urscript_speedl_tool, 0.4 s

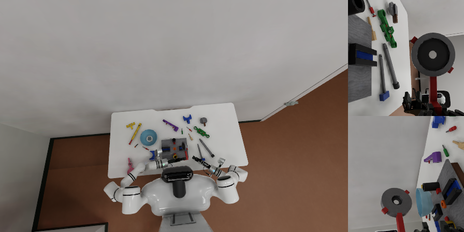R 147 1265 130, -84 8 53, 5 100 -6, 23. L 64 1207 119, 93 30 22, 31 -95 -1, 12. Camera 1396, -1 93 36, 100 1 0

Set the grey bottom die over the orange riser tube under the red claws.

speedl(in_tool([-0.103, 0.055, 0.064, -0.10, -0.35, 0.01]), a=5) # right
rq_move(153) # right
speedl(in_tool([-0.033, -0.003, -0.037, 0.44, -0.06, 0.16]), a=5) # left
rq_move(255) # left
